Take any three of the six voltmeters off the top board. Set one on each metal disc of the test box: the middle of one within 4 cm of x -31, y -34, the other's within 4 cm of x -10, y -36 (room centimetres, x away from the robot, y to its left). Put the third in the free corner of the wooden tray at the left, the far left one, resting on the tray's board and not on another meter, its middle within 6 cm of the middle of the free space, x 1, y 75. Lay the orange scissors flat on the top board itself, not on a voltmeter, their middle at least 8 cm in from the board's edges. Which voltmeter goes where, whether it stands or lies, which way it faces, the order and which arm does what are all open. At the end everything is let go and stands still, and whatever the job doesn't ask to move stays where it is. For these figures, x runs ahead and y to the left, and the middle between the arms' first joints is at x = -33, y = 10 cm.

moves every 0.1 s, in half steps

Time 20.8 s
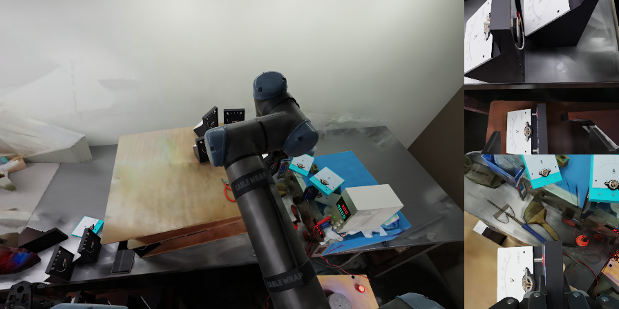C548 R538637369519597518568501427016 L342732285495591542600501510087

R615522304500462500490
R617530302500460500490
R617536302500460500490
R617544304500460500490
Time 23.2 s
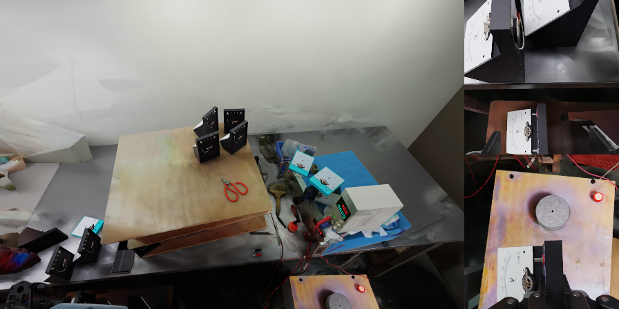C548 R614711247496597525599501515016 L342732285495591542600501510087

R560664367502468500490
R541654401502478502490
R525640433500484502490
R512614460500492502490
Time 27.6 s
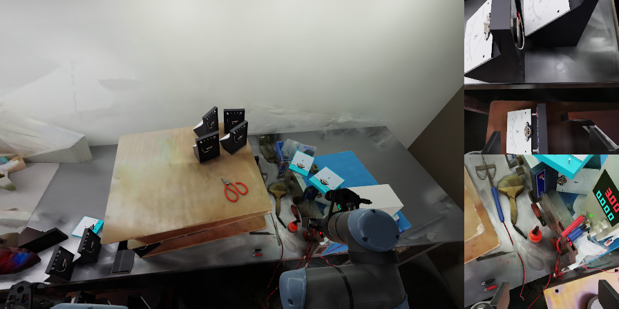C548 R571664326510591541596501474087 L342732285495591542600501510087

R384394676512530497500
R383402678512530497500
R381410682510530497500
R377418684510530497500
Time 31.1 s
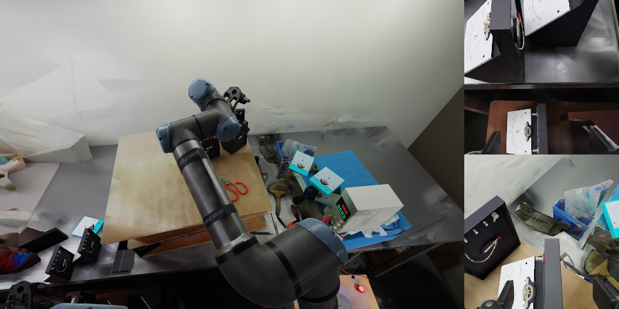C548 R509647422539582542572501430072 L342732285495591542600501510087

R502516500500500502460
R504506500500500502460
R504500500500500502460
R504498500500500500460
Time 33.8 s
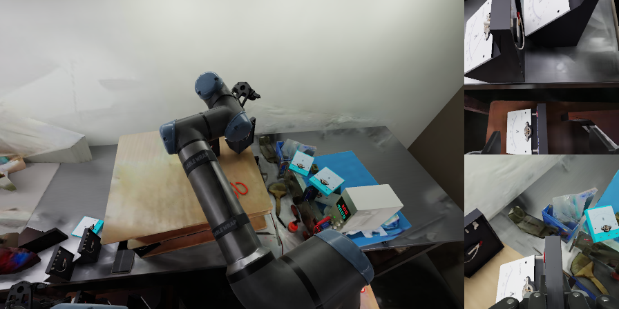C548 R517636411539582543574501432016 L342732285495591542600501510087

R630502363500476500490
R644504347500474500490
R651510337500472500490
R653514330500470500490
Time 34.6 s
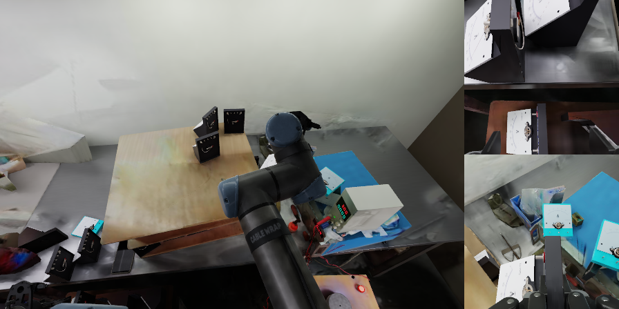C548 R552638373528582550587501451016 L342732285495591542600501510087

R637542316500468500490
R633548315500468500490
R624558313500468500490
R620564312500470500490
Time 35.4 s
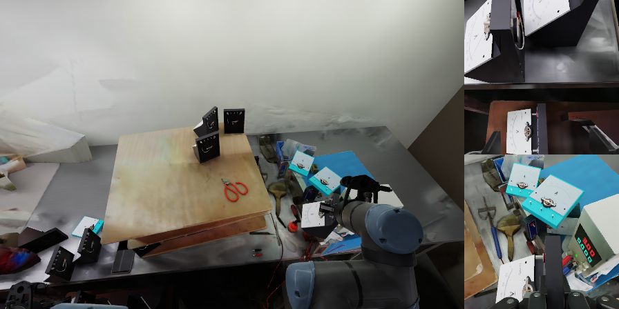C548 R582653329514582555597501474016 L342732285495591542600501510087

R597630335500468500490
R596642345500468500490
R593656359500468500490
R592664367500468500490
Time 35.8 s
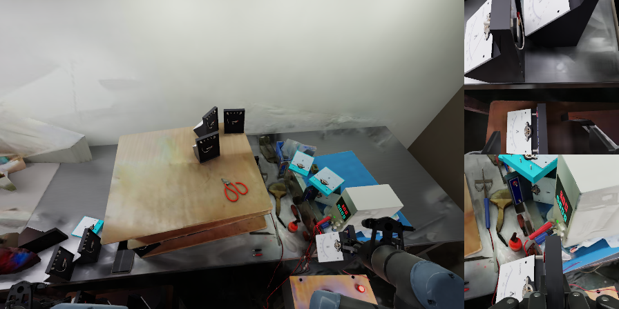C548 R594669310506582556599501488016 L342732285495591542600501510087

R591674379500468500490
R591684390500468500490
R588690400502468500490
R587696410502468500490
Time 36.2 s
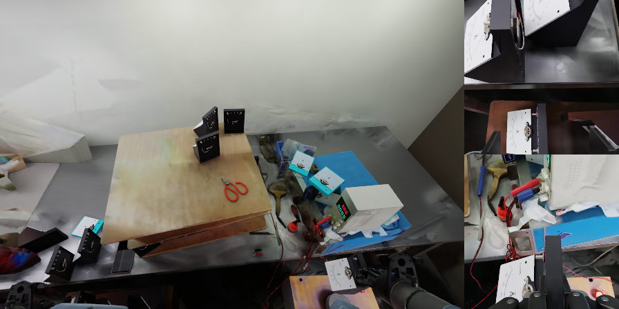C548 R605691297499582557600501501016 L342732285495591542600501510087

R584702418502470500490
R583706427502470500490
R568702440500474500490
R555698452500478500490
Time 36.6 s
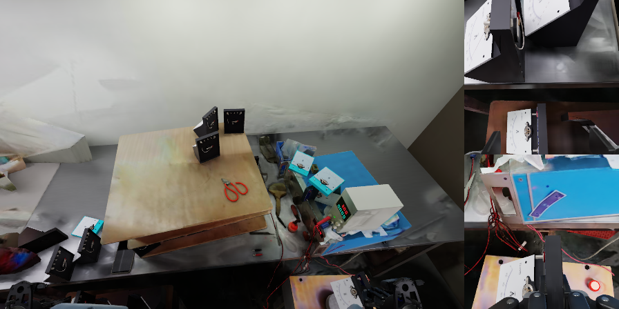C548 R615715289492582556599500513016 L342732285495591542600501510087

R537668466500486502490
R520642478500492502490
R508608485
R503582492
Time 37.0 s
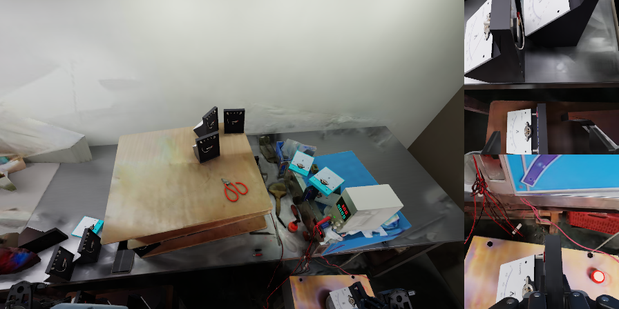C548 R619732286489582556598501518016 L342732285495591542600501510087

R499556494
R498538496
R498522496
R498514496
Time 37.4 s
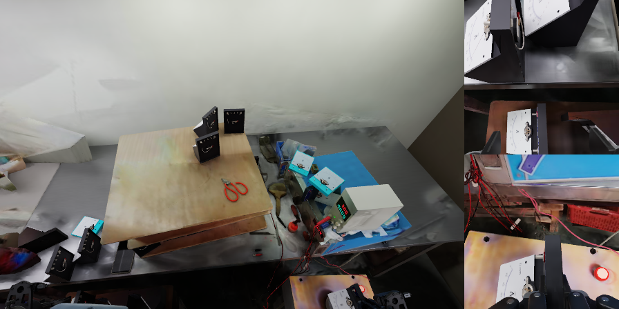C548 R619737286489582556598501518016 L342732285495591542600501510087

R498508496500500500536
R498506498500500500536
R498504498500500500536
R498504498500500500536
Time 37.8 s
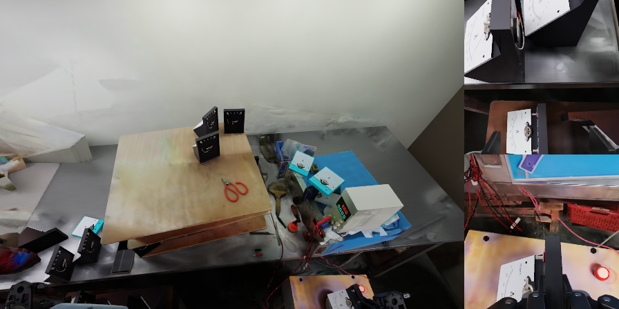C548 R619738285489582556598501518026 L342732285495591542600501510087

R498502498500500500533
R500502498500500500518
hold
hold
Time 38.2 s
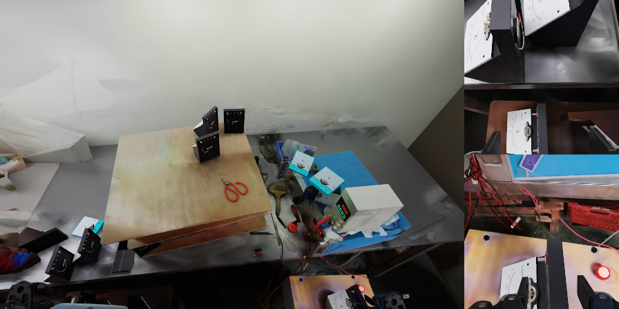C548 R619738285489582556598501518052 L342732285495591542600501510087

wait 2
R500478502
R500458502
R500414502
R500374502
R500348502500500500536
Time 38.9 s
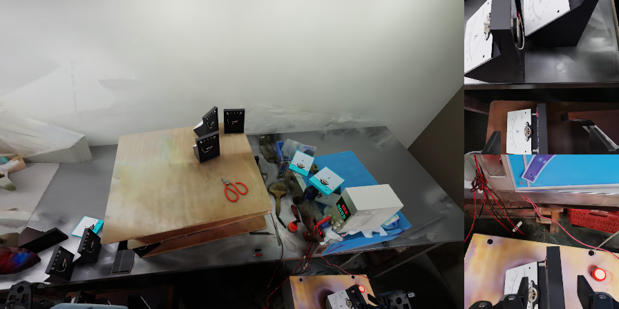C548 R619730285489582556598501518052 L342732285495591542600501510087

R500332502500500500536
R500348500500500500536
R498368500500500500536
R498404500500500500527
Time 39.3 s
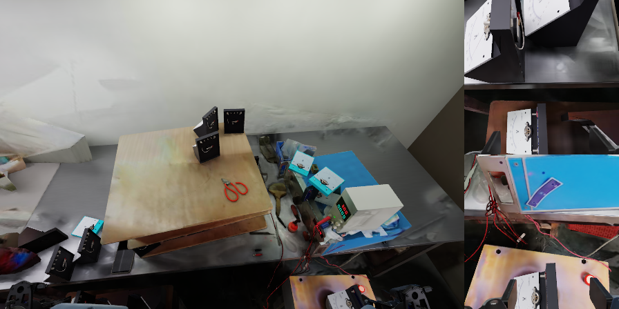C548 R619712285489582556598501518081 L342732285495591542600501510087

R498434500500500500513
R500460500
R500478500
R500488502
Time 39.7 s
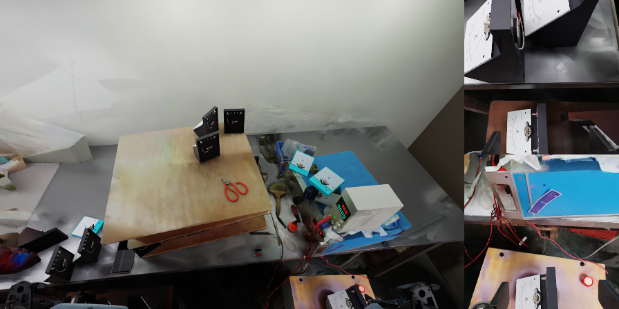C548 R619707285489582556598501518087 L342732285495591542600501510087

R500492502
R500494502
R500496502
hold
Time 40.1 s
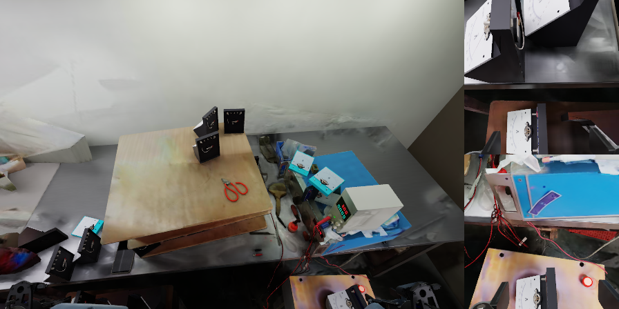C548 R619706285489582556598501518087 L342732285495591542600501510087

hold
hold
hold
hold
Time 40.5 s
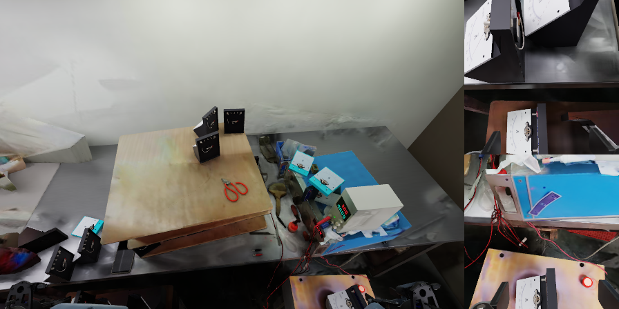C548 R619706285489582556598501518087 L342732285495591542600501510087

hold
hold
hold
hold
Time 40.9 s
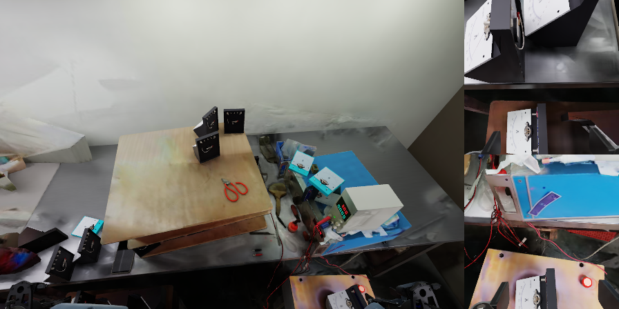C548 R619706285489582556598501518087 L342732285495591542600501510087

hold
hold
hold
hold
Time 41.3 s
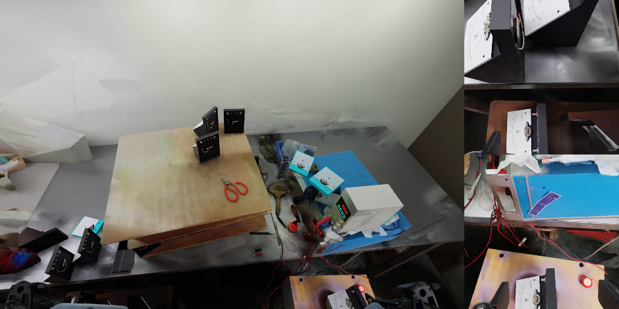C548 R619706285489582556598501518087 L342732285495591542600501510087

done
